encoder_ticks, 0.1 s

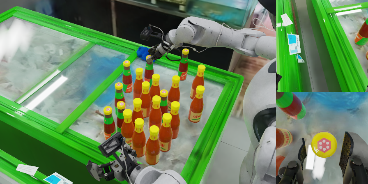R joints -21 -46 38 -94 -33 31 69, 595 -229 231, 65 9 -75, 13 -99 0, 48. L joints 84 -84 -124 -127 50 -32 -62, 454 354 286, 94 -24 -26, -25 -97 0, 121. Camera 124 732 998, 36 -64 -68, -87 -49 0
1809,1520,2485,983,1675,2402,2835,48,3001,1096,636,604,2618,1684,1347,121

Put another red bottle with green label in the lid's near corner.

1805,1520,2485,983,1674,2402,2831,20,3001,1096,636,604,2618,1684,1347,121
